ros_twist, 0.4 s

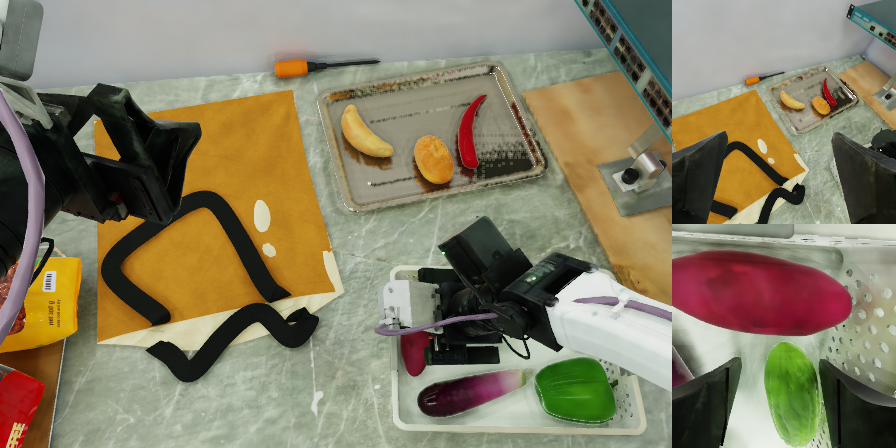R 260 -144 29, 20 30 -93, 98 -5 20, 66. L 304 171 457, 90 -42 -15, -40 -91 11, 88. Camera 21 38 804, 46 -3 -89, -8 -100 -1

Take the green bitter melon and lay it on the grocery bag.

right_twist: {linear: {x: 0.001, y: 0.001, z: 0.001}, angular: {x: 0.00, y: 0.00, z: 0.00}}
right_gripper: {position: 0.066}
left_twist: {linear: {x: 0.000, y: 0.000, z: -0.001}, angular: {x: 0.00, y: 0.00, z: 0.00}}
left_gripper: {position: 0.088}
